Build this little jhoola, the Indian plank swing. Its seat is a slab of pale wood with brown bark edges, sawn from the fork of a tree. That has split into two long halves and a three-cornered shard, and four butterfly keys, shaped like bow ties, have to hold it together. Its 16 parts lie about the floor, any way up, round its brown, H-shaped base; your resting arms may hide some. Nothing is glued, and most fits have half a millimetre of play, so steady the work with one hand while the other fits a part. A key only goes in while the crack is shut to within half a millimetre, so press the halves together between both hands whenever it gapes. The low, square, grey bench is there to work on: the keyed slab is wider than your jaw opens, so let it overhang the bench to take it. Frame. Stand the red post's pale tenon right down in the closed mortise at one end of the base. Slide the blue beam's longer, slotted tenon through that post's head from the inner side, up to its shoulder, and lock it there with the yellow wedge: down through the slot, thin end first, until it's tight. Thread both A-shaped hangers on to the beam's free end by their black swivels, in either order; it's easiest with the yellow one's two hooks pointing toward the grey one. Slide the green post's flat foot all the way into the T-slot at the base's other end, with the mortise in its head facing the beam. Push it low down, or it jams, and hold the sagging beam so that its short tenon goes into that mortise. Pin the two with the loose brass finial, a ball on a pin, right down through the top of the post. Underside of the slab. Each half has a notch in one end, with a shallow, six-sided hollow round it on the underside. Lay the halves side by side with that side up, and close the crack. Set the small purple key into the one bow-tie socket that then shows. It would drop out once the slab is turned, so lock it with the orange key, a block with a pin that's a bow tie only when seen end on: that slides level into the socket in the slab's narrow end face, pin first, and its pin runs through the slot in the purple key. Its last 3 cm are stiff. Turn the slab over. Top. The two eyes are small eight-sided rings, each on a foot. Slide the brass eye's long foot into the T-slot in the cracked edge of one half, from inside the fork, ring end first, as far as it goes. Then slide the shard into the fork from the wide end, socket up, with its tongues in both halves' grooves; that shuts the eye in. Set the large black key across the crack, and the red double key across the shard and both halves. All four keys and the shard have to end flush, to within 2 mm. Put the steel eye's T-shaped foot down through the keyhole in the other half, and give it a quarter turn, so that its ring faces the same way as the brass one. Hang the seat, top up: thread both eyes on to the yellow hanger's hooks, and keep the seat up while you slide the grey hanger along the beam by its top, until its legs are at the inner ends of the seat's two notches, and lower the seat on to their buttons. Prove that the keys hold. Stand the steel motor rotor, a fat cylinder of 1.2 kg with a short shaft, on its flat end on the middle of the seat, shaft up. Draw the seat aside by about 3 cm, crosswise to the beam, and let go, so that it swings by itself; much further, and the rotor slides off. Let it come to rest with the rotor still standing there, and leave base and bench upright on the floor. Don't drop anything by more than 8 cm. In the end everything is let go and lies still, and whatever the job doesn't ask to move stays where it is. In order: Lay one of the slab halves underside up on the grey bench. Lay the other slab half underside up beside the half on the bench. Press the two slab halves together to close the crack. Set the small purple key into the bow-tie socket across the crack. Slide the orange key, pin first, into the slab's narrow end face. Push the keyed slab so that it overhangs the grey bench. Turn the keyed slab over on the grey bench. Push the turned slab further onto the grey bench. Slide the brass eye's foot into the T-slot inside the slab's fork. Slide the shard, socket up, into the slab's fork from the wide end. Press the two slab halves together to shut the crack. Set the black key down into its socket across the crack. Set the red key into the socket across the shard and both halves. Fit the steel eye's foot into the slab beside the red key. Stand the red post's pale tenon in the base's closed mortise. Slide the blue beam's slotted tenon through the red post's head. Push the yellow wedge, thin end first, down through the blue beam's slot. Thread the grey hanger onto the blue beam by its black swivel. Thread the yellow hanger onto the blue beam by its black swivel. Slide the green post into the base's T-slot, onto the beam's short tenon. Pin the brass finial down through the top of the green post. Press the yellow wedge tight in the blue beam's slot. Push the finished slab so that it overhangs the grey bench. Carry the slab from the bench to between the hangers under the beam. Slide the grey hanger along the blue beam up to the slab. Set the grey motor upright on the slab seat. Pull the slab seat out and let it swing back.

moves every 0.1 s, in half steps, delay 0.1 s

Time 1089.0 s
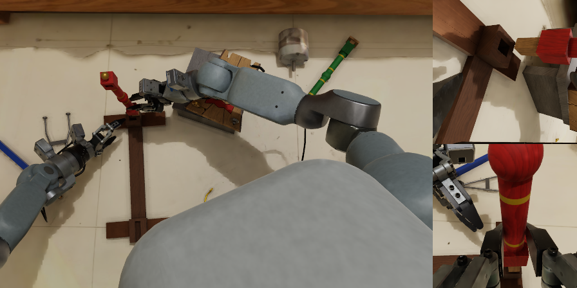C578 R434765339414551494492498600022e569689301 L429781327554556563547418533101e394667224

R484504492496500500490
R485500494
R489494496
R494492500
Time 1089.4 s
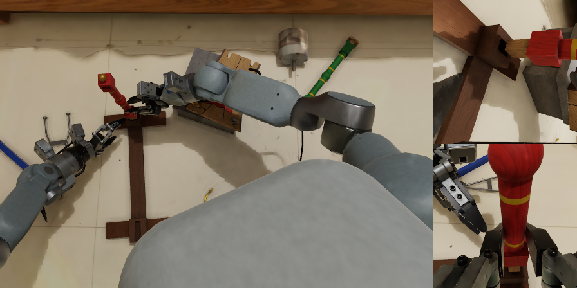C578 R432767337414551493492500600022e567689301 L429781327554556563547418533101e394667224

R494492500
R494492500
R494492500
R494494500
R496496499
R496498499
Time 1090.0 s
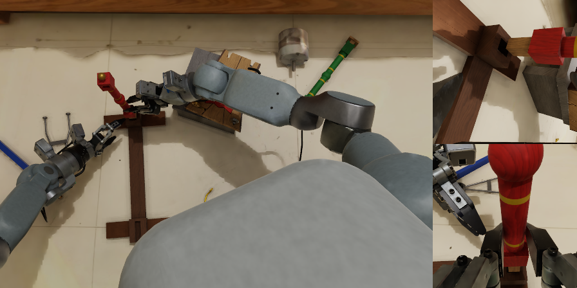C578 R432766338414551493492500600022e567689301 L429781327554556563547418533101e394667224

hold
hold
hold
hold
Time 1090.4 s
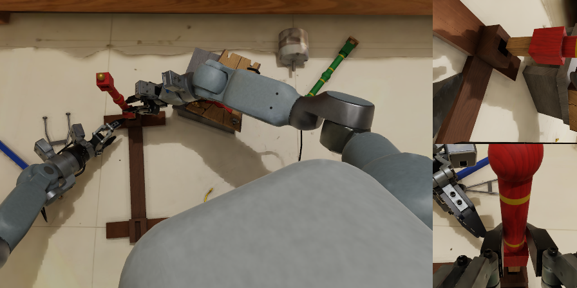C578 R431766337414551493492500600022e567689301 L429781327554556563547418533101e394667224

R501506498
R499512497
R499512497
R499510497
R501508498
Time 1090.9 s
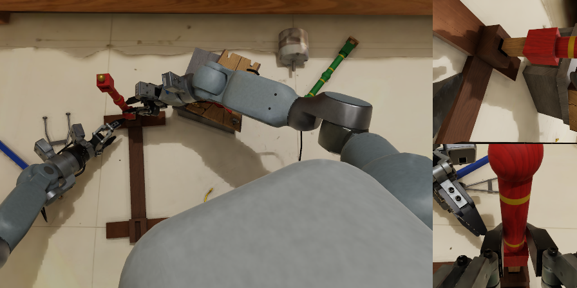C578 R431767337414551493492500600022e566689301 L429781327554556563547418533101e394667224

R501506498
R502506501
R503506499
R501506496
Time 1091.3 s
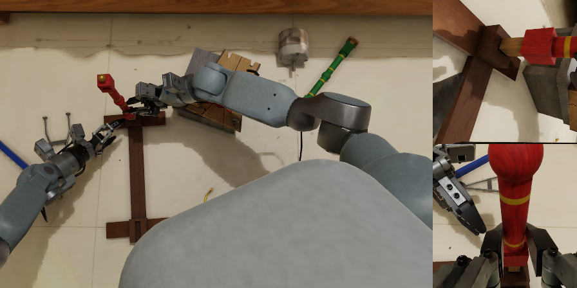C578 R431768337414551493492500600022e565690301 L429781327554556563547418533101e394667224

R501504496
R501506498
R502506501
R502506501e503494510
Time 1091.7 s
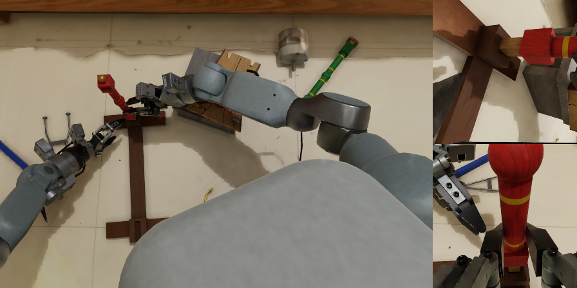C578 R431768337414550493492500600022e565690301 L429781327554556563547418533101e394667224

R504506500e505494510
R507506498
R506506496
R503506497
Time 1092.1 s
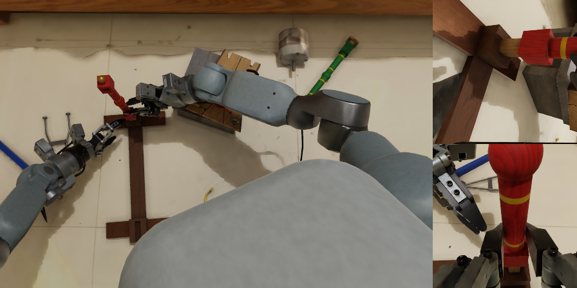C578 R431769337414550493492500600022e565689302 L429781327554556563547418533101e394667224

R501506498
R501508498
R501508498
R502510501
R503514499
